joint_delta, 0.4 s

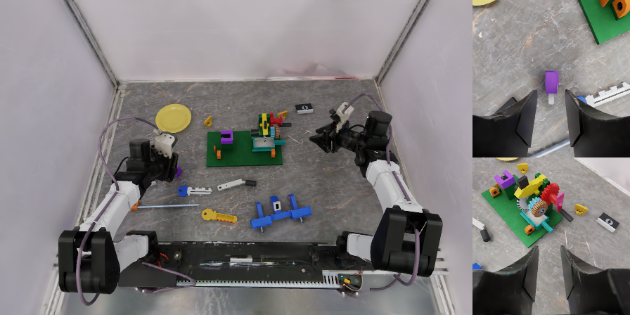R joints -8 73 44 0 -54 -25, 347 -222 190, 62 73 -29, 76 -65 0, 31. L joints -2 63 30 -13 15 16, 283 264 81, 67 -28 -69, -40 -92 -1, 38. Camera -160 0 962, 48 4 -88, 2 -100 -3

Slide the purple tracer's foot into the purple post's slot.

R500500499501500500499 L505554481560515519501
